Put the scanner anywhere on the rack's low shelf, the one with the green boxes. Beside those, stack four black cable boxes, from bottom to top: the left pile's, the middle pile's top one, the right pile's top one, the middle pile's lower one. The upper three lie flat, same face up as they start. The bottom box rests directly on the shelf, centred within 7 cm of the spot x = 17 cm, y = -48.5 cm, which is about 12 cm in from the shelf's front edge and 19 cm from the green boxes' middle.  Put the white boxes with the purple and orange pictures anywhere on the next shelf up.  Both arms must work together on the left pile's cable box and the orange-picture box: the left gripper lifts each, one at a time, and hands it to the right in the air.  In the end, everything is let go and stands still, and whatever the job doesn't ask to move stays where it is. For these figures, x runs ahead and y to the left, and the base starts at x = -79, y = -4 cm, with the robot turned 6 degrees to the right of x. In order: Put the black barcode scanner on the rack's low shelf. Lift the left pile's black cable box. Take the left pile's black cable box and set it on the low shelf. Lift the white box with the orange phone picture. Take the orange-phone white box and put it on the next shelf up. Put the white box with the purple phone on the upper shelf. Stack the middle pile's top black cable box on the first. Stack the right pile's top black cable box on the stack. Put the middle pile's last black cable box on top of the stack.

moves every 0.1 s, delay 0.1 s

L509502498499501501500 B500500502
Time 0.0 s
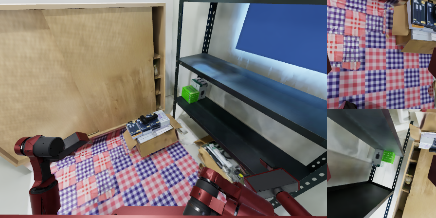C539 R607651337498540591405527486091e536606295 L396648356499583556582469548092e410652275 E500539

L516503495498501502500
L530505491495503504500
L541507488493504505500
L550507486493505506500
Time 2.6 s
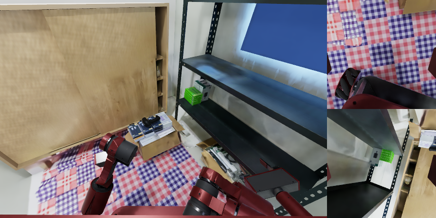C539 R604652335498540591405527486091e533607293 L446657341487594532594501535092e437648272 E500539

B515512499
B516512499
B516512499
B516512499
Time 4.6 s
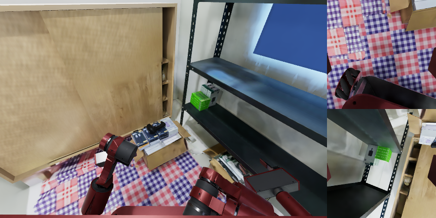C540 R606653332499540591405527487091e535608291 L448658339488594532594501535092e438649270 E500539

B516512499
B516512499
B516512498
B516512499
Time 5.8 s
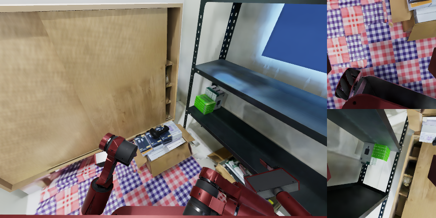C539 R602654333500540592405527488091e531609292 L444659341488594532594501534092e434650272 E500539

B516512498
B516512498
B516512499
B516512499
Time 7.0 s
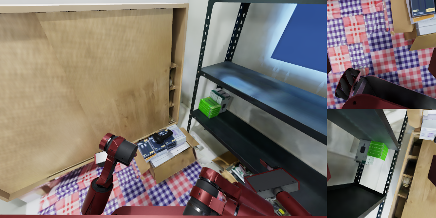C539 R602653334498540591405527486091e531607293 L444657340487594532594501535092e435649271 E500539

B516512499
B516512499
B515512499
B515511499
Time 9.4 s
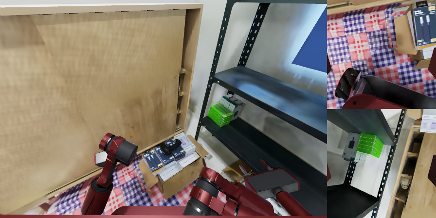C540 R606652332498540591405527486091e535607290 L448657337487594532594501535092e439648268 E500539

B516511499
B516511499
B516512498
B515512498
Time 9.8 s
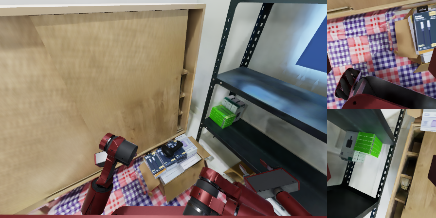C538 R603651335499540591405527487091e531605294 L444655342488594532594501535092e435646273 E500539

B515512499
B515512499
B516512499
B516512499
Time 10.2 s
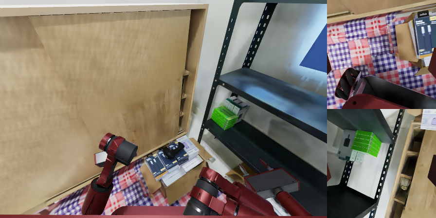C540 R605648330499540591405527487091e534602288 L447652336488594532594501535092e438644267 E500539

B516512499
B516512499
B516512499
B516512499
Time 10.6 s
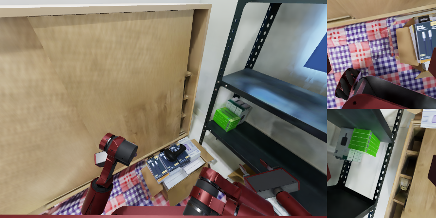C539 R603651335499540592405527487091e532606294 L445656342488594532594501534092e435647273 E500539

B516512499
B511509499
B507506499
hold
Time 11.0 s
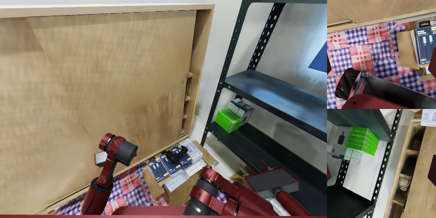C539 R606650336499540591405527487091e535604295 L448654343488594532594501534092e438646274 E500539

hold
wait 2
R500507500e500507500 L500507500e501507501
R500514500e500514500 L500514500e501514500
R500518500e500518500 L500518500e500517500
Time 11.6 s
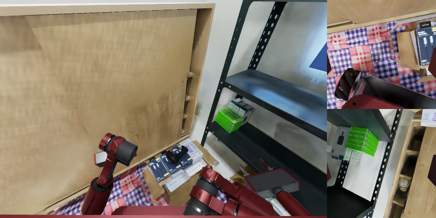C539 R606650336499540592405527487091e535605295 L448655342488594532594500535092e438647274 E500539

R500518500e500520501 L500517499e502519503
R500519500e500521501 L500518500e502521503
R500518500e500519501 L500518500e501519502
R500512500e500512500 L500512500e500512501
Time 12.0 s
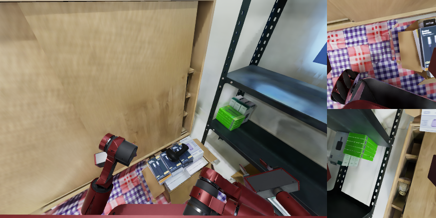C539 R606653334499540592405527487091e535607293 L447658341488594532594500535092e438648272 E500539

R500506500e500506500 L500506500e500505501
R500503500e500503500 L500503500e501502501
R500503500e500504500 L500503500e501503501
R500503500e500504501 L500503500e502503502
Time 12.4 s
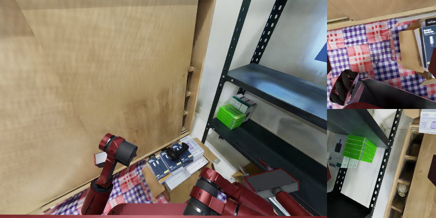C539 R599655333498540592405527486091e528609291 L441660338487594532593500536092e432651269 E500539

R500502500e500505501 L500503500e502504503
R500502500e500505501 L500503500e502505503
R500503500e500506501 L500503500e503505504
R500503500e500507502 L500502500e503506505
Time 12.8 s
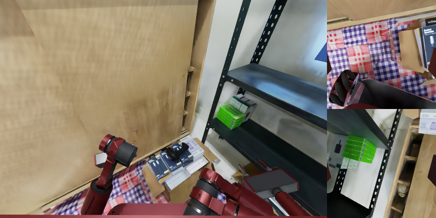C539 R599656333498540592405527486091e528610291 L441661338488594532593500536092e431651269 E500539

R500504500e500505501 L500503500e501504503
R500503500e500503500 L500503500e501503501
R500503500e500504500 L500503500e501503501
R500503500e500504501 L500503500e502504502
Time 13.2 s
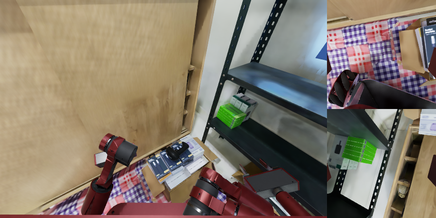C539 R603656332499540592405527487091e532610290 L445660337487594532593500535092e436651268 E500539

R500503500e500505501 L500503500e502504503
R500503500e500505501 L500502500e502505504
R500503500e500506502 L500502500e503505504
Re500506502 L500502500e503505504
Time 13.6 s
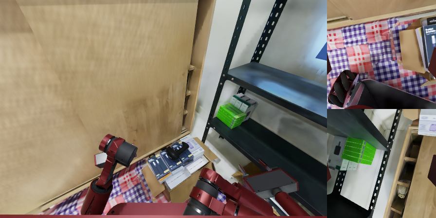C539 R603657332499540592405527487091e532610290 L445661337488594532594500535092e435652268 E500539

Re500503501 L500502501e501503502
Re500501500 Le500500501
Re500501500 Le500500501
Re500501500 Le501500500
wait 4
E430504
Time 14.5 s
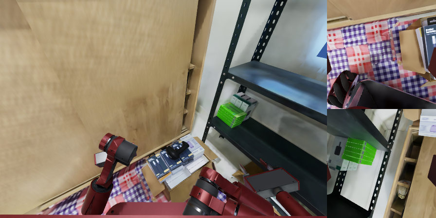C540 R603655332499540592405527487091e532610290 L445660338488594532594500535092e436651269 E500539

E430504
E472502
hold
hold
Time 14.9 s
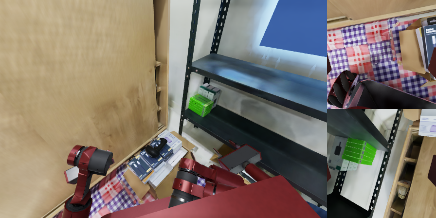C540 R574655355478540589410527465091e515609298 L419660324480594528583500556092e426651254 E486540

R500500501e500501500
R498499504501499501500e501501500
R496498508502498501500e501501501
R494498513502498502500e501501501
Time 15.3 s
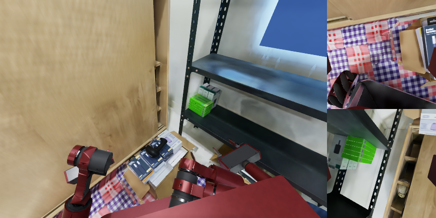C540 R573654356476539589411527464091e515609298 L419660324480594528583500556092e426651254 E486540

R491497518502497503500e501500501
R488495522503495503500e502501501
R485493525503494503500e502502501
R482491527503493503500e502502500
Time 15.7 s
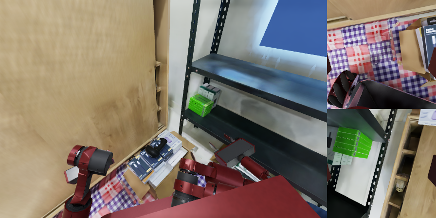C540 R569652364469534589412525460091e515610298 L419660324480594528583500556092e426651254 E486540

R477489530504491502500e502502500
R473488532504489501500e502503501
R469487532503488501500e503503500
R465485532502487500500e502503500
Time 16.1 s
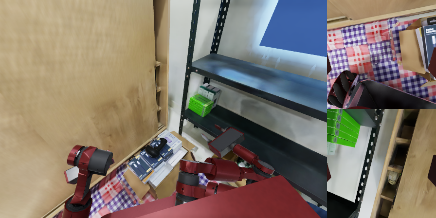C540 R558647377456528585417525449091e516610299 L419660324480594528583500556092e426651254 E486540

R460484530502486498500e502503499
R455485528501484496500e502504498
R451486525501483495500e503506498
R448488520500483492500e502506497
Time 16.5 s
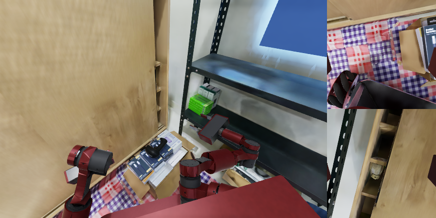C540 R541640390439528574431528433091e517612298 L419660324480594528583500556092e426651254 E486540

R445491515499483490500e502506496
R443494510499482488500e503507496
R444500504499482485500e503509496
R445505499499483482500e503509495
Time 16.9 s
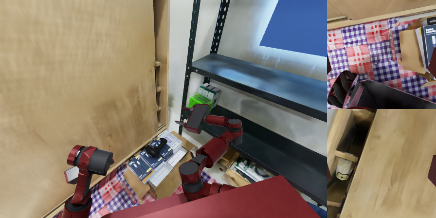C540 R517637396427540556456536418091e518614297 L419660324480594528583500556092e426651254 E486540

R447511494499483480500e503510495
R451517490500484478500e504511495
R457522487500485476500e504512494
R463528484501486475500e505512494
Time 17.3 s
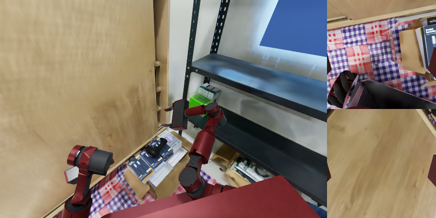C540 R495642393431562538489543410091e519618294 L419660324480594528583500556092e426651254 E486540

R470532483502487474500e505512494
R476535482502488474500e505512494
R483536483504489473500e506513494
R489536484505490474500e506513493
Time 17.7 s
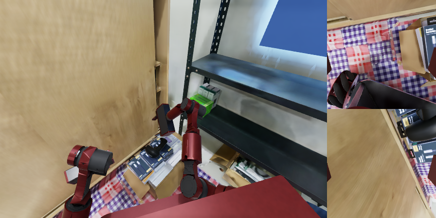C540 R482655386454584529523543412091e521623292 L419660324480594528583500556092e426651254 E486540

R495536485506491474500e507513494
R500535487506492475500e507513495
R505532490507492476500e507512495
R507529492507492477500e507511495
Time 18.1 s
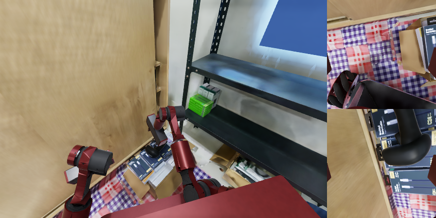C540 R480668380480593531546537419091e524628290 L419660324480594528583500556092e426651254 E486540

R509526494507493479500e506510496
R510523496508494481500e507510495
R510520497507494484500e506510496
R510516498506495486500e506508497
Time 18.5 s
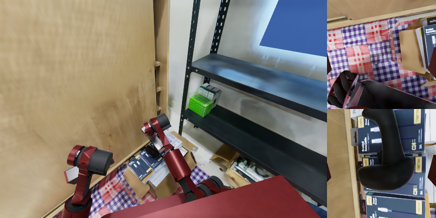C540 R484681377508591541565527429091e527632288 L419660324480594528583500556092e426651254 E486540

R509512499505496488500e504506498
R507510499504496490500e504505498
R505507499504497493500e503504498
R503504500502499496500e502503498
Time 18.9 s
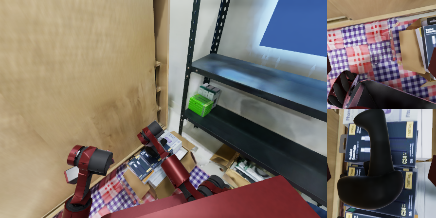C540 R487685376519586548573520435091e528634287 L419660324480594528583500556092e426651254 E486540

Re500501500
hold
hold
hold
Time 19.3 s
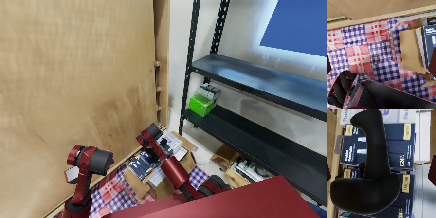C540 R488687376521585549574518435091e529635287 L419660324480594528583500556092e426651254 E486540

hold
R502506506501499500479
R503512511501499500479
R506520518500498500492
R507524523
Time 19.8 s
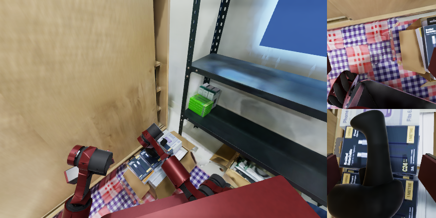C540 R489690379521584550575519437072e530635289 L419660324480594528583500556092e426651254 E486540

R507524521500498500500
R505521518
R505517513
R504514510
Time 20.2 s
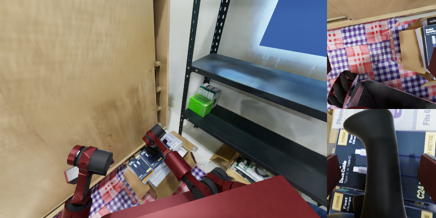C540 R491699387520584550577519438071e533635295 L419660324480594528583500556092e426651254 E486540

R502508505
R501502501
hold
hold
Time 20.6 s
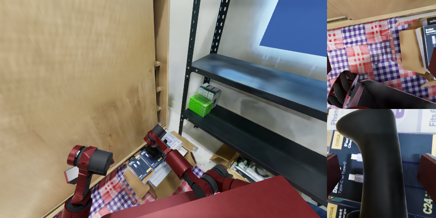C540 R492702389520584550577519438071e533634297 L419660324480594528583500556092e426651254 E486540

hold
hold
R499500500500500500460
R500500500500500500460
R500500501500500500460
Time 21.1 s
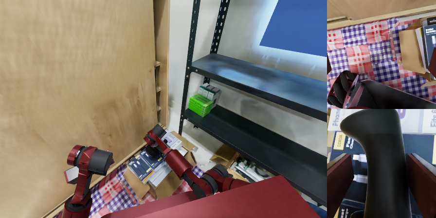C540 R492702389520584551576519438048e533634297 L419660324480594528583500556092e426651254 E486540

R500501500500500500460
R500500500500500500460
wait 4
R500493500
R500486500
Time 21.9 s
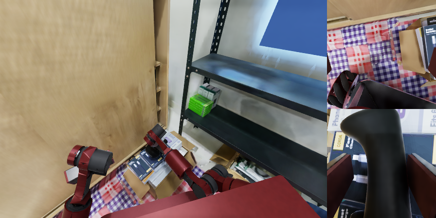C540 R492702389520584550576519438048e533634297 L419660324480594528583500556092e426651254 E486540

R499475500
R499468500
R499472500
R500480500
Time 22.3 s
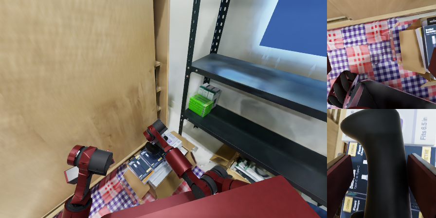C540 R492691389520584550576519438048e532634296 L419660324480594528583500556092e426651254 E486540

R500490500
R500498500
hold
hold
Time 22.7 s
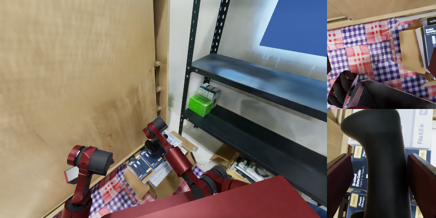C540 R492687389520584550576519438048e532633296 L419660324480594528583500556092e426651254 E486540

R508494498
R518489496
R535481491500503500490
R548475487500504500490
R555471485501504500490
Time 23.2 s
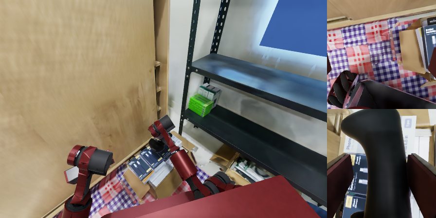C540 R502680387520584550575519437048e536638292 L419660324480594528583500556092e426651254 E486540

R558469484501504500490
R561470484500504500490
R563472485500504499490
R565477486501504499490 L505505506500499500500
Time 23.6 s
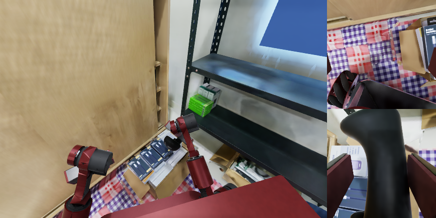C540 R527667380523584550572519433048e544646286 L419660324480594528583500556092e426651254 E486540

R566480487501504500490 L511511512499498499500
R567485487500503500490 L518519521499497499500
R568489488500503500490 L524524527500497499500
R570494489501503500490 L527527530500496499500
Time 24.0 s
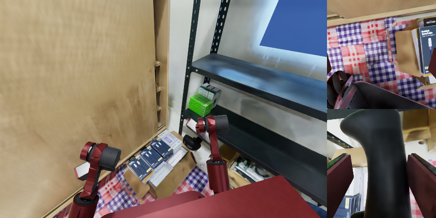C540 R551659375526583549570519431048e554651286 L423664329480594527581501558092e429650255 E486540

R570497489501503499490 L528528532499496500500
R570499489500503499490 L528528532499496500500
R570500490500503500490 L528527533499496499500
R568502493 L528527532499496499500
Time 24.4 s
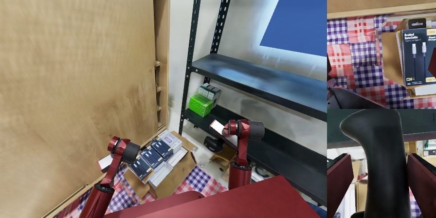C540 R584658369528583548567519428048e572656284 L436678343479595524577501564092e435645259 E486540

R567503495501502500490 L528527533499496499500
R562504504 L527527532500497499500
R558506512 L526526531500497500500
R551508520499501500490 L518528522
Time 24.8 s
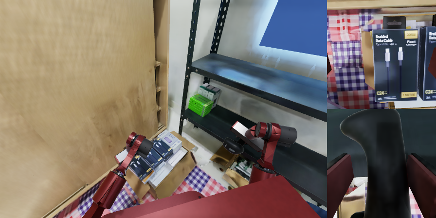C540 R611659369529583548565520427048e588658284 L448690357478595522573501568092e439638267 E486540

R545510525 L510528514500499499500
R539511526 L504526505
R534512524 L500522501
R520514514 L500513500
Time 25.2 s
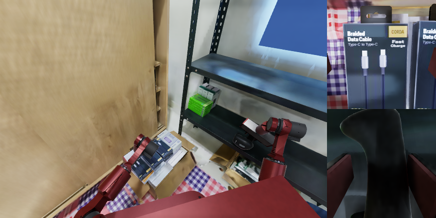C540 R629664379530583547565519426048e598657287 L452701361479595522572500569092e439633273 E486540

R507516504 L500504500
R501510500
R500503500
hold
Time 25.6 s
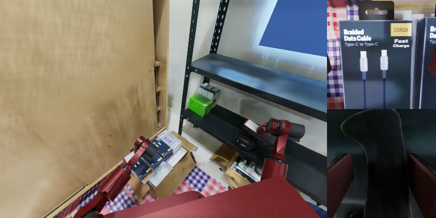C540 R633669381530583547564519426048e600657287 L452703361479595521572501569092e438634273 E486540

hold
R500501500500500501540 L492507497
R500501500500500501540 L484513493500499501500
R500500500500500500532 L488519493
